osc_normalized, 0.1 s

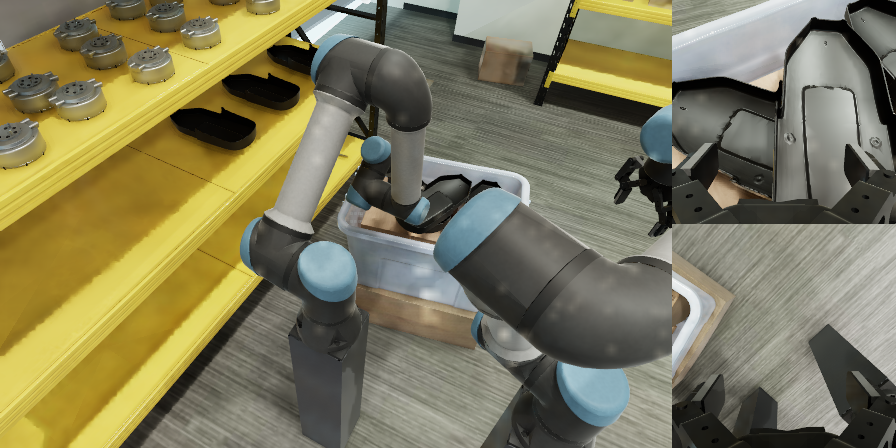R 330 -250 304, -1 1 -100, -69 -73 0, 85. L 605 282 -40, 61 -23 -76, -34 -94 1, 85. Camera -500 -37 952, 60 32 -73, 47 -88 0

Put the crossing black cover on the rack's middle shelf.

[0.000, 0.000, 0.000, 0.000, 0.000, 0.000, -1.00, 0.000, 0.000, 0.000, 0.000, 0.000, 0.000, -1.00]
